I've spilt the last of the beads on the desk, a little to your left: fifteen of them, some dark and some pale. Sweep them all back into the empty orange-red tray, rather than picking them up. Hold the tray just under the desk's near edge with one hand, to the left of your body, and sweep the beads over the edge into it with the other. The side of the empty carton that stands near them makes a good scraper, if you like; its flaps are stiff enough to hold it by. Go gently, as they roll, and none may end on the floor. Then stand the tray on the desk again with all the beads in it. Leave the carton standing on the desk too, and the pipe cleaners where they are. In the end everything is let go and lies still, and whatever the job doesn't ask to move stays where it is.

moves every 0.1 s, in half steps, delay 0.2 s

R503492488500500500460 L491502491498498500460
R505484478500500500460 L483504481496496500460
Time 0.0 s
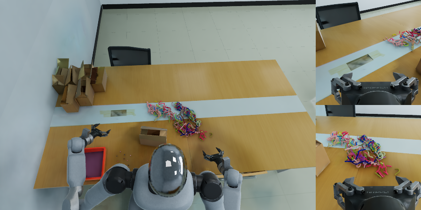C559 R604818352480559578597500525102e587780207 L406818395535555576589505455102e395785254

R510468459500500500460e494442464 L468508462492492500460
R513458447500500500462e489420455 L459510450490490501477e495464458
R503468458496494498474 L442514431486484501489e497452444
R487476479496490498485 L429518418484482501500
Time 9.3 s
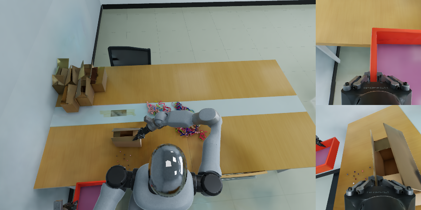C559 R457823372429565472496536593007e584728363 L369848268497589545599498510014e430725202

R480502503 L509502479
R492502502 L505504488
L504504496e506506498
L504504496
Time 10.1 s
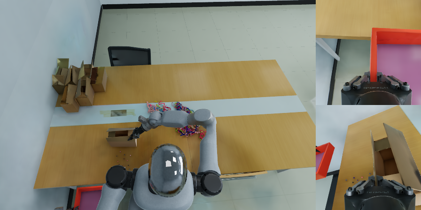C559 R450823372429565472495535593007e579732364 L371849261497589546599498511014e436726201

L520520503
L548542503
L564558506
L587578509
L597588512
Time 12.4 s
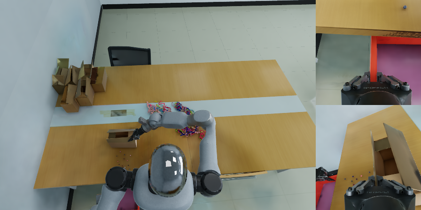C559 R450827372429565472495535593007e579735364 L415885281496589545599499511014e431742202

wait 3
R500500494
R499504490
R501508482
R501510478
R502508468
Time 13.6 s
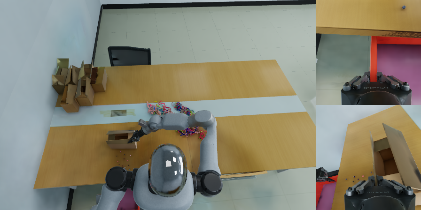C559 R450827368428565474496534594007e580736364 L415885281496589545599498511014e431742202

R507504455498496498494
R505504458
R505504458
R506506460
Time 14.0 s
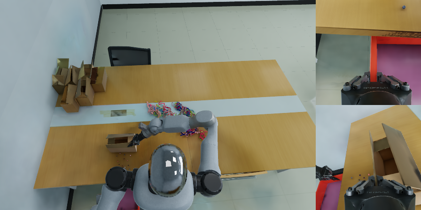C559 R450827360429565473495534594007e582736363 L415885281496589545599498511014e431742202

R505510458
R505514458
R507512453
R509510449
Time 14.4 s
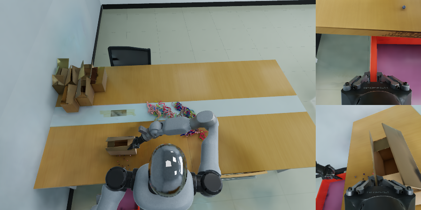C559 R450827355429565473495534594007e583736363 L415885281496589546599498511014e431742202

R511508445496498498494
R511508449
R509506451
R509510453e496496500
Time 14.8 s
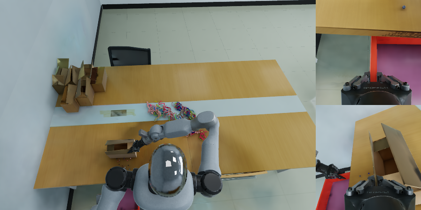C559 R451827349428564473495534594007e584737363 L415885281496589546599498511014e431742202

R509510455e494496502
R509508455
R509508453496496496494
R509510453
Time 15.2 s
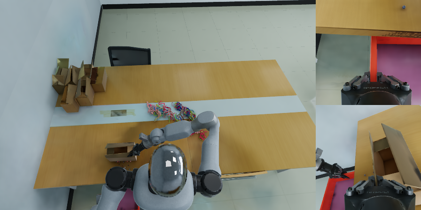C559 R451827342428564473495534594007e585736363 L415885281496589546599498511014e431742202

R507510455
R509508451
R511508447
R509506451
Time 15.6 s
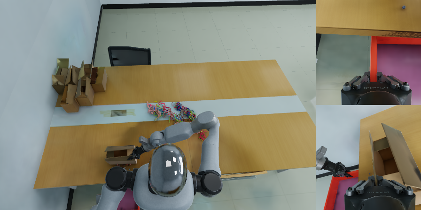C559 R452827336428564473495534594007e585737363 L415885281496589546599498511014e431742202

R509506453
R509504453
R509504455
R507504455e490496503
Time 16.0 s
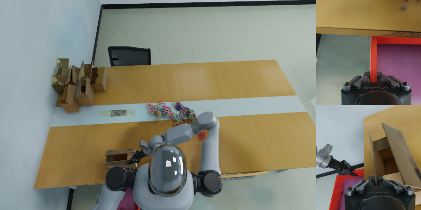C559 R452827329429564472495535594007e584738363 L415885281496589546599498511014e431742202

R505506458e486498503
R508510459
R508510459
R509508457498496498494
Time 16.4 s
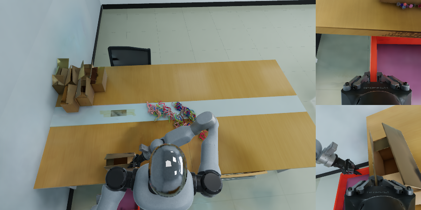C559 R453827322429564472495535594007e583738363 L415885281496589546599498511014e431742202

R509506453498494498494
R509506457
R510506459
R510506459
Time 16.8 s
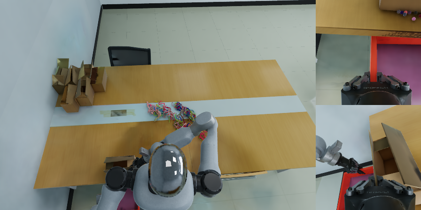C559 R453827317429564472494535594007e582739363 L415885281496589546599498511014e431742202

R508506459
R508506459
R508506459
R508506469e486498503
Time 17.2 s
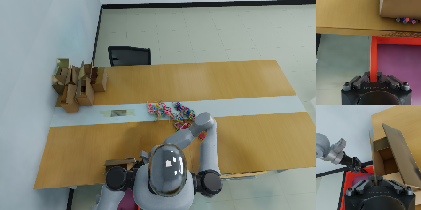C559 R453827311429564472494534594007e581741363 L415885281496589546599498511014e431742202

R508506473498496498494e488494503
R509506477
R507504478
R507504478
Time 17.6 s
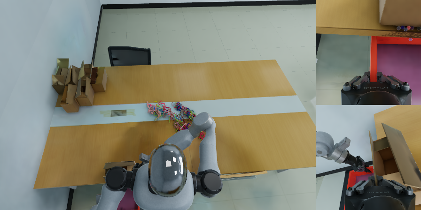C559 R454827308429564471493535594007e579741363 L415885281496589546599498511014e431742202

R507504484
R505504484
R505508484
R505508482
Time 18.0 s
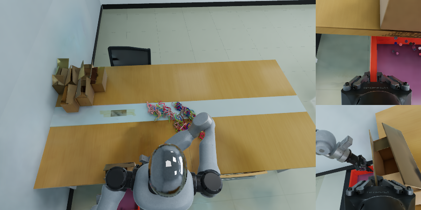C559 R454827305429564470492535594007e579741363 L415885281496589546599498511014e431742202

R505508486
R505506490
R506504492
R506504492
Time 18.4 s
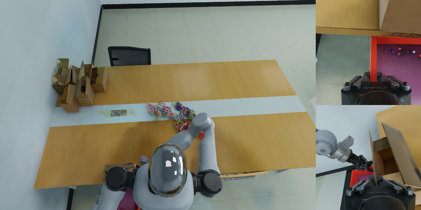C559 R454827304429564470492535593007e578742363 L415885281496589546599498511014e431742202

R500500500500500500494
R500500500
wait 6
R500492508 L495500486
R499484518 L492500474
R508476540 L482500443e472462506
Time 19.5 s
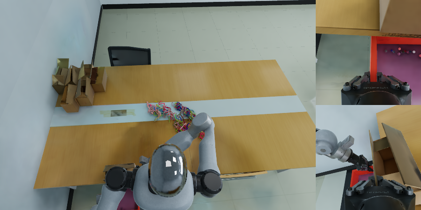C559 R454827303429564470492535593007e579741363 L415885281497589546599498511014e431742202

R515472555500502502494 L475500421e466454508
R534484570500506500494 L463490412
R548492571500508500494 L453476419
R561498574500508500494 L431448452
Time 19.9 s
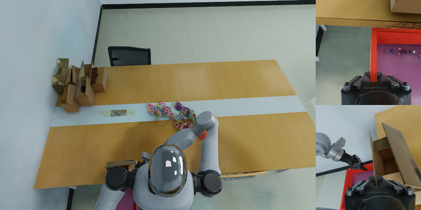C559 R457824309430564470492535593007e583737363 L413884274497588547599498510014e427737203

R563498572498508502494 L420430475e479430511
R561498574500510502494 L413412491e483424513
R561500578500510500494 L411404493
R561498576500508500494 L404404500
